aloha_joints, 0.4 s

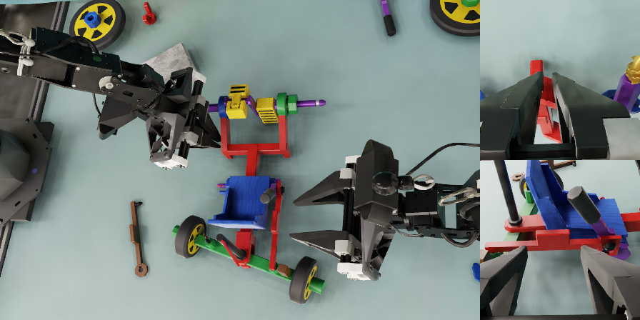R joints 29 11 65 31 -62 -3, -90 -101 86, 0 96 -27, 100 -3 -9, 40. L joints 10 10 33 -24 25 -146, 46 56 42, -7 -40 -92, 100 -7 -5, 6. Camera -244 -205 707, 34 29 -89, 10 -96 -27
[0.181, 0.180, 0.581, -0.423, 0.429, -2.556, 0.09, 0.503, 0.189, 1.133, 0.543, -1.080, -0.055, 0.60]

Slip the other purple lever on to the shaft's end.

[0.181, 0.180, 0.581, -0.423, 0.429, -2.556, 0.08, 0.512, 0.170, 1.150, 0.546, -1.079, -0.064, 0.60]
